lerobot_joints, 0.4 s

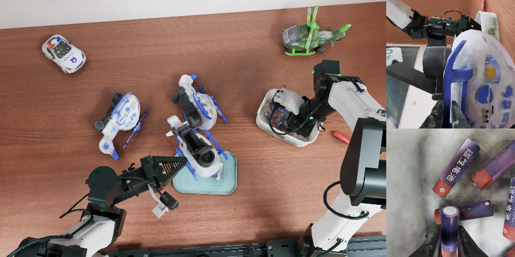R joints -11 114 72 -51 -17 -63, 339 -257 31, -1 29 -96, 79 -59 -18, 13. L joints -14 78 5 67 55 93, 222 50 169, 35 -94 -6, -4 4 -100, 5. Camera 54 33 900, 32 -2 -95, -6 -100 0
{"right_j1.pos": -10.6, "right_j2.pos": 113.7, "right_j3.pos": 71.7, "right_j4.pos": -51.2, "right_j5.pos": -17.4, "right_j6.pos": -62.5, "right_grip.pos": 13, "left_j1.pos": -14.3, "left_j2.pos": 77.9, "left_j3.pos": 5.2, "left_j4.pos": 67.4, "left_j5.pos": 55.2, "left_j6.pos": 93.3, "left_grip.pos": 5}

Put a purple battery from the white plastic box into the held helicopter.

{"right_j1.pos": -9.7, "right_j2.pos": 108.4, "right_j3.pos": 78.5, "right_j4.pos": -60.9, "right_j5.pos": -17.3, "right_j6.pos": -60.9, "right_grip.pos": 9, "left_j1.pos": -14.3, "left_j2.pos": 77.9, "left_j3.pos": 5.2, "left_j4.pos": 67.4, "left_j5.pos": 55.2, "left_j6.pos": 93.3, "left_grip.pos": 0}
